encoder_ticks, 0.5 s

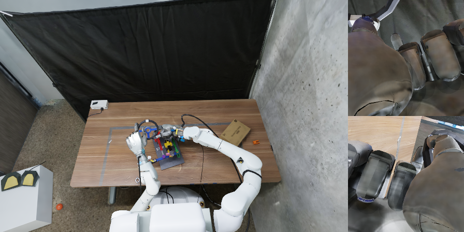R joints 7 -46 -72 -106 64 -28 6, 519 123 274, -44 85 -30, -79 -21 57, 9, tips -37 -154 228, -36 -170 229, -13 -144 130, 6 -146 130, 25 -150 123. L joints 62 17 35 -138 95 58 -6, 527 192 383, 91 2 -41, 30 65 69, 26, tips -36 145 235, -35 177 234, -12 143 138, 9 144 134, 28 149 125. Camera -86 2 1391, 56 -1 -83, -4 -100 -2
2128,1527,1230,842,2772,1726,2120,9,-37,-154,228,-36,-170,229,-13,-144,130,6,-146,130,25,-150,123,2754,2237,2447,482,3128,2703,1985,26,-36,145,235,-35,177,234,-12,143,138,9,144,134,28,149,125

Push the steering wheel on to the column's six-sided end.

2137,1534,1231,872,2767,1730,2147,0,-37,-154,228,-36,-170,229,-13,-144,130,6,-146,130,25,-150,123,2766,2227,2446,473,3145,2696,1977,29,-36,145,235,-35,176,234,-12,143,138,9,144,134,28,149,125
